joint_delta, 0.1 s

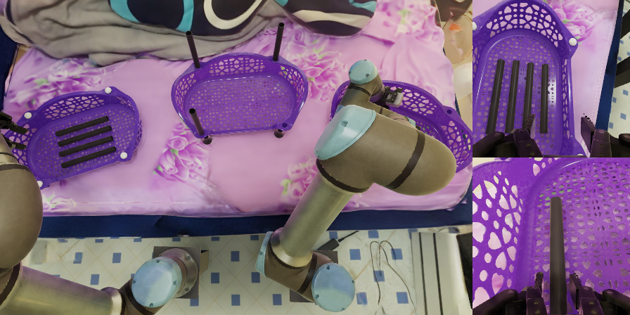R joints 65 -52 104 -156 -123 -90, 586 -518 32, -5 -58 -81, -88 41 -24, 33. L joints 134 -61 69 -77 -107 -65, 389 681 239, -5 -45 -89, -92 -33 22, 57. Camera 121 1 1034, 27 3 -96, 2 -100 -3

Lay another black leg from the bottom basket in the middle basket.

R500500500500500500501 L500500500500500500499
